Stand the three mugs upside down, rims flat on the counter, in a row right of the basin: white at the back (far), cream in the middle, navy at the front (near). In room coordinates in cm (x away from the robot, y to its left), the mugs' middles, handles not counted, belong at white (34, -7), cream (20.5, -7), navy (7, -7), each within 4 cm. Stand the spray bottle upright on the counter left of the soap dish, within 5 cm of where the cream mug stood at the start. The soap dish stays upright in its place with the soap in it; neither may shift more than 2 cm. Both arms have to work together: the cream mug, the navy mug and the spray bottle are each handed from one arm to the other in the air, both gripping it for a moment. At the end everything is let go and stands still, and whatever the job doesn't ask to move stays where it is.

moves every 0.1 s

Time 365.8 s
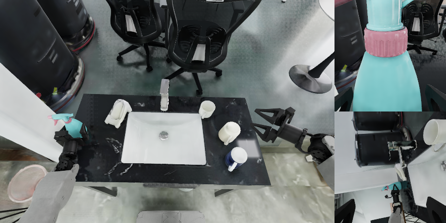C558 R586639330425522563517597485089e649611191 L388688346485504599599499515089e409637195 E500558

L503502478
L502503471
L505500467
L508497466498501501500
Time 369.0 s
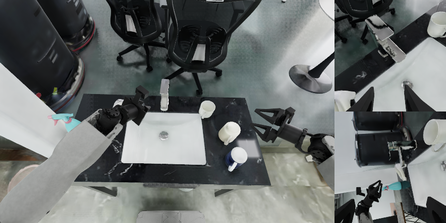C558 R586639330425522563517597485089e649611191 L481647349544559567577513438037e395629224 E500558

L532493520497506502500
L532494519497507502500e510496543
L532497518496507502500e508493544
L531499519496507503500
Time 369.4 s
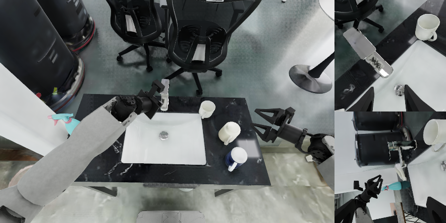C558 R586639330425522563517597485089e649611191 L496648354549566557569511428037e401628240 E500558

L530502522496506503500
L533503521497506502500
L534506518496507502500e515491540
L531509517496506502500e514488540
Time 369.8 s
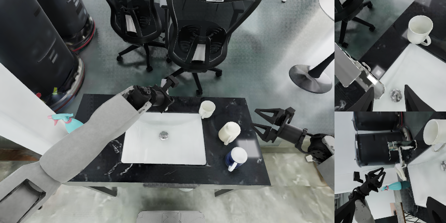C558 R586639330425522563517597485089e649611191 L508652360551571548561509421037e407626255 E500558

L531507519495507503500
L528504524497506503500
L532504521497506502500
L533509516496507502500
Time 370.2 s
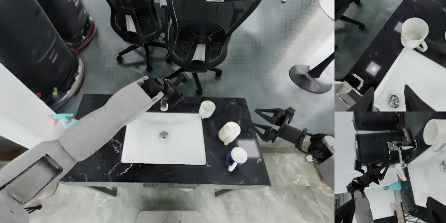C558 R586639330425522563517597485089e649611191 L520655367553576538553506415037e415621269 E500558

L533513514495507502500e523486534
L531514516496506502500e523484534
L529511517497506502500
L530509519498505502500
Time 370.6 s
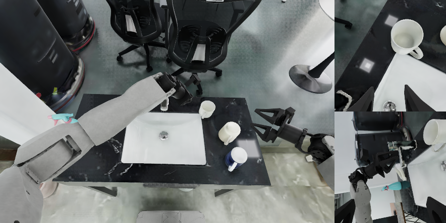C558 R586639330425522563517597485089e649611191 L531663371553580528545501411037e424617280 E500558

L531513515498504501500
L531517510498504501500
L522511505
L517510505
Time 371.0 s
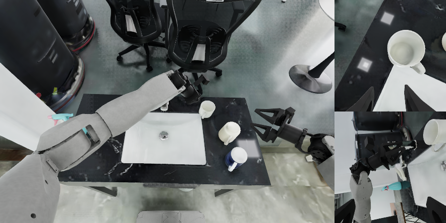C558 R586639330425522563517597485089e649611191 L540668374552582524541500409037e434615286 E500558

L515509506e513495510
L512511507e512494510
L512505505
L511500507
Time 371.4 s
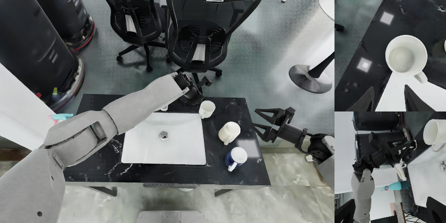C558 R586639330425522563517597485089e649611191 L544672376552582523541500409037e438613289 E500558

L510503504
L509505503
L508505502
L508505502
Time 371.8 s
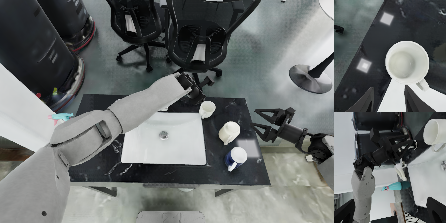C558 R586639330425522563517597485089e649611191 L548673377553582523541500409037e442613289 E500558

L508504502e506495506
L505503502e503495506
L503498503
L501496504
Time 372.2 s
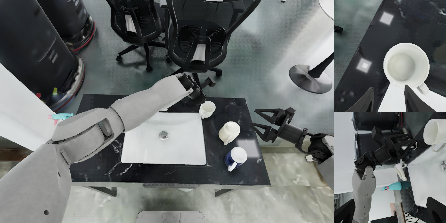C558 R586639330425522563517597485089e649611191 L549675377553582523541500409037e443612291 E500558

L501499501
hold
hold
L503503502
L505506503
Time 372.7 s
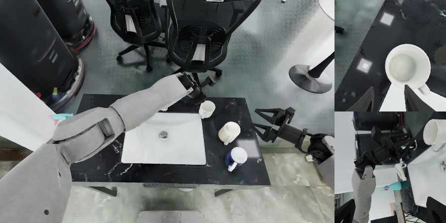C558 R586639330425522563517597485089e649611191 L549675378553582524541500409037e444612291 E500558

L510513504
L513517506
L516521506499501500500
L517520505
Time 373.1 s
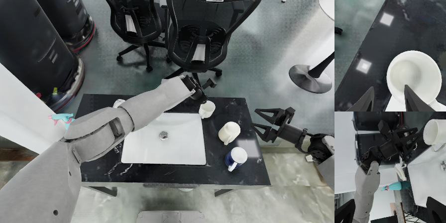C558 R586639330425522563517597485089e649611191 L553681381553582523541499409037e451613292 E500558

L512513505
L510510504
L507510504
L505512504
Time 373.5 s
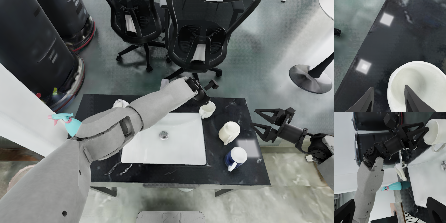C558 R586639330425522563517597485089e649611191 L557686383553582523541499409037e458612292 E500558

L506509501
L505505500
L504505500
L503507501
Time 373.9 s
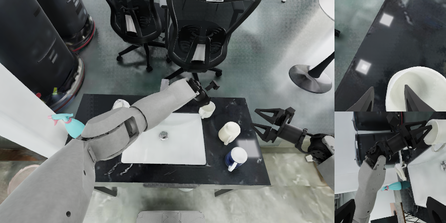C558 R586639330425522563517597485089e649611191 L559687383553581523541499409037e461613292 E500558

L504508501
L505508501
L505505500
L503502500500501500462
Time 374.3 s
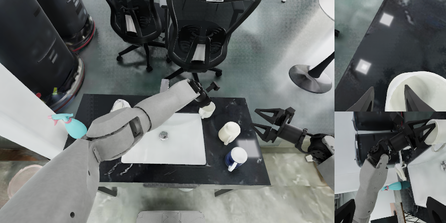C558 R586639330425522563517597485089e649611191 L560690383553582523541499409030e464612292 E500558

L501501500500501500462
L499502501500500500477
L498503499500500501489
L499503498500500501489
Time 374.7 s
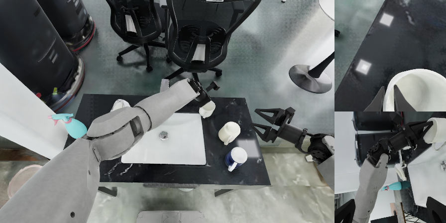C558 R586639330425522563517597485089e649611191 L560690384553582523541499409012e464612292 E500558

L499502500500500500489
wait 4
L500497500
L500493499
L499486497499499499490
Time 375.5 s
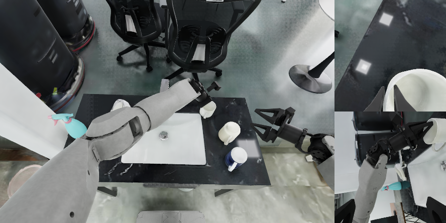C558 R586639330425522563517597485089e649611191 L561688383553582523540499408012e463612292 E500558

L495481498498498498490
L492476497496496494490
L490475495495494492490
L489478491493492490490
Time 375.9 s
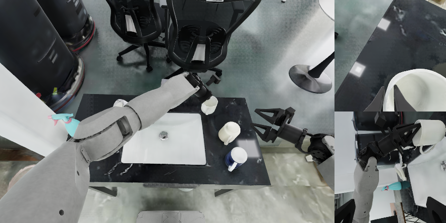C558 R586639330425522563517597485089e649611191 L559676382558578522546491412012e455613291 E500558

Re496506499 L487485487491492489490
Re496506499 L488491483490491488490
L488491483490491488490
L489488484490491487490
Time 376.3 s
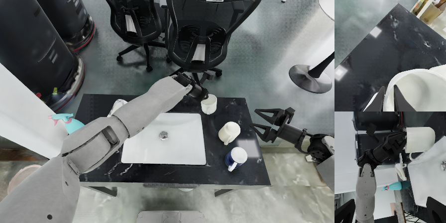C558 R586639330425522563516597485089e648612190 L554670377568570520554471421012e447620285 E500558

L490487484489491487490
L490486485490490486490e480515481
L491487484490491486490e479513481
L488487484490491487490
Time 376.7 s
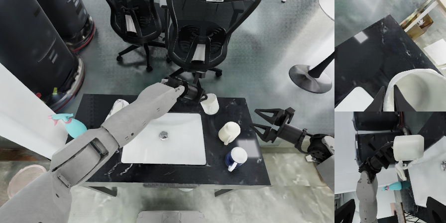C558 R586639330425522563516597485089e648612190 L552664372577561520556452432012e440625278 E500558

L487485488490490487490
R498501500 L489489484490491487490
R495502500 L490494481489492487490e482513477
R488503501500499501500 L488497480489492486490e479510477
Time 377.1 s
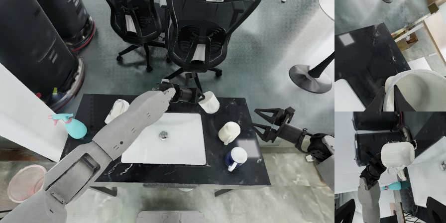C558 R585639330425522562517597485089e647613191 L547658366585548524553431450012e436632266 E500558

R482503502500499502500 L482498484490491487490
R474506502500499503500e483521504 L477496490491489487490
R469506502500499504500e479525504 L481499485490490487490
R465505503501499505500 L483504480490491487490e482510471
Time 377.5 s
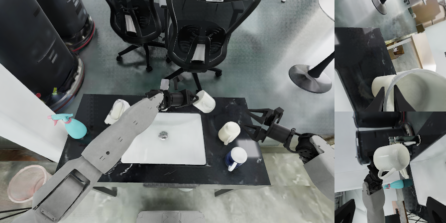C558 R575641331423520561514598485089e642619193 L539655363588536531545417468012e430636256 E500558

R464505503501499505500 L483505480490491487490e480508472
R466504505501499504500 L479503484490491487490
R466503505500499504500 L477499489491490487490
R466504505500499504500e472525506 L480499486490490486490
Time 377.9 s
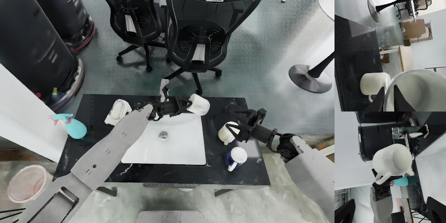C558 R562643332421517559510598486089e635626195 L530655357589525539532407485012e424639244 E500558

R466505505501500504500e469526505 L483501482490491486490
R464505504500500505500 L482503482490491486490
R466507502499499505500 L484504483490491488490
R481504504500500503500 L488502489494494492490
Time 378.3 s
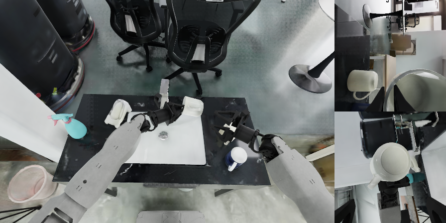C558 R548645332419512557505599485089e625634197 L524656352587516547517401502012e423643232 E500558

R485503504501500502500 L491500491496496493490
R485503503e482512502 L491496494496495493490
R485503503500500502500e482512502 L490495495496495493490
R484503501499500503500 L493499494497497494490
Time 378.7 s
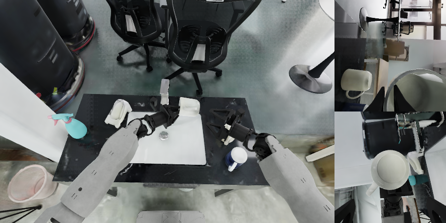C558 R543645334419510558503599486089e620637199 L520655350585511552509401508012e423644226 E500558

R487504501 L495501494497497495490
R491503501500500502500 L495499496497497496490
R493503501 L495497497498498496490
R492504501 L496497497499498496490
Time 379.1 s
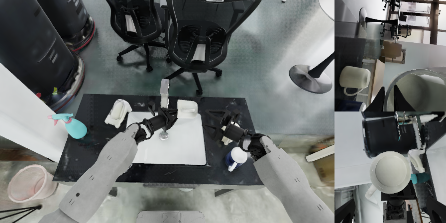C558 R540646334419510557502599486089e618638199 L519656348584510554505401512012e423644222 E500558

R492503501 L496498497499498496490
R492502501 L496497498498498496490
R495502501 L498497499499498497490
R498502501 L499498500
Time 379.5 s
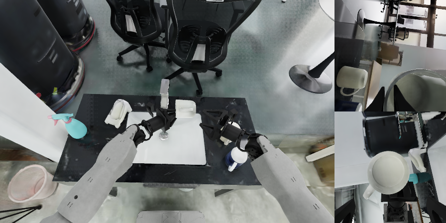C558 R538646334418509557501599486089e616639200 L517656347582509556501401514012e423644220 E500558

R499502500 L500498500
R499502500 L500497501
R499502500 L500497501
R499502500 L500497501
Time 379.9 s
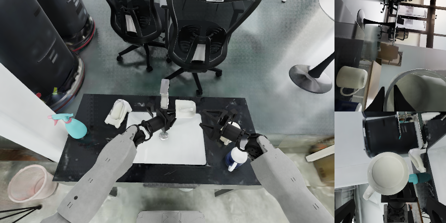C558 R538646334419509557501599486089e616639200 L517655347582508556500401514012e423644220 E500558

hold
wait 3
R498501502
R496500504500499501500
R490498510
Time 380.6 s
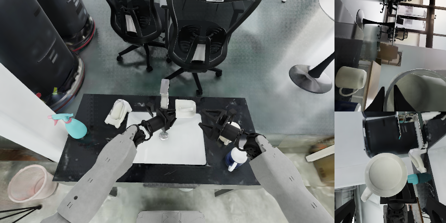C558 R536647335419509557501599486089e615640201 L517655347582508556500401514012e423644220 E500558

R486497514
R482496516
R482497516
R488499511e483509509
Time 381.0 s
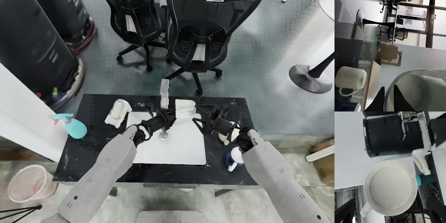C558 R530646340418508557500599486089e611643207 L517655347582508556500401514012e423644220 E500558

R490500509e484508506
R489501507
R491503507
R493500507
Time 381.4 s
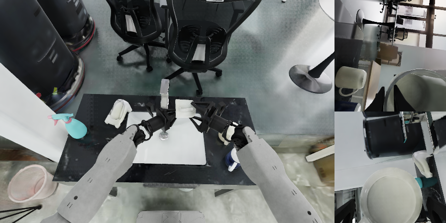C558 R527646343418508557500599486089e606644209 L517655347582508556500401514012e423644220 E500558

R496500504
R496502503
R495503503
R493502504
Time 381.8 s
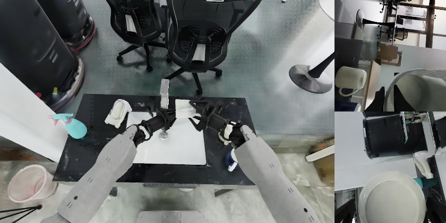C558 R525646345418508557500599486089e605645211 L517655347582508556500401514012e423644220 E500558

R493501504
R496501503
R499501502500500500460e494503500
R500502500500500500460
